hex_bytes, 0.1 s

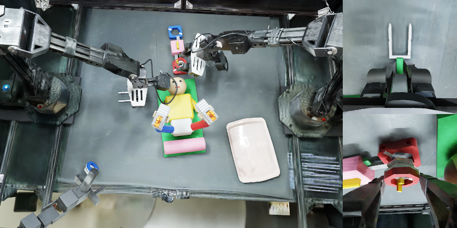R 50 859 447, -50 87 8, -16 0 -99, 44. L -117 890 327, -3 100 -1, -7 0 100, 13. Camera 909, 1 96 28, 100 -1 0

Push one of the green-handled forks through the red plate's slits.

800800800800800800FFF8027FE7E1800800800FFF
